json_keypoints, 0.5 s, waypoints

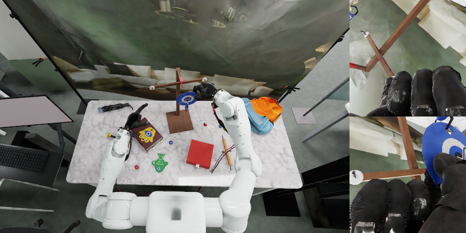R 572 -94 467, -14 70 -70, -98 -19 1, 0, tips -10 -161 174, -11 -157 165, -14 -128 91, -2 -131 77, 6 -133 70. L 507 176 337, 14 -98 -10, 99 15 -4, 97, tips -87 97 190, -76 228 194, -29 126 96, -17 127 82, -2 122 75. Camera -26 -5 1291, 49 2 -87, 1 -100 -1
{"right": {"points": [589.4, -177.6, 550.9, 582.1, -92.2, 466.4, 562.5, -95.9, 466.6], "thumb": [-9.9, -160.7, 173.7], "index": [-10.7, -157.2, 165.4], "middle": [-13.6, -127.5, 90.8], "ring": [-2.1, -131.0, 77.0], "little": [6.1, -132.6, 70.4]}, "left": {"points": [489.5, 294.4, 349.3, 564.4, 184.8, 335.0, 448.7, 167.6, 339.6], "thumb": [-86.9, 97.1, 190.4], "index": [-76.2, 228.3, 194.3], "middle": [-28.9, 126.1, 96.3], "ring": [-17.1, 126.8, 81.6], "little": [-2.1, 122.1, 74.8]}}

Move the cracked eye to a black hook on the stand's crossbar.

{"right": {"points": [619.0, -260.6, 498.6, 619.7, -174.6, 414.3, 599.8, -176.7, 414.4], "thumb": [-10.0, -160.8, 173.7]}, "left": {"points": [489.4, 294.3, 349.1, 564.4, 184.8, 334.8, 448.7, 167.5, 339.4]}}
